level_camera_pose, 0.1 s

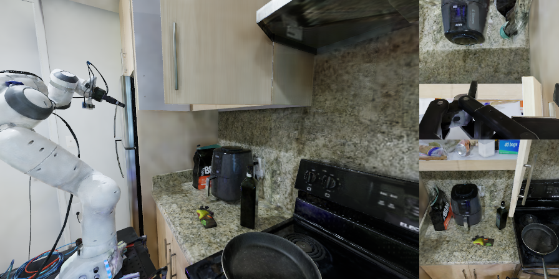R -504 -68 1032, 82 46 34, -37 -3 93, 88. Camera 539, 0 13 99, 100 1 0
R374483508582546534463497593088

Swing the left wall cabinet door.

R369482517577551539458494590088
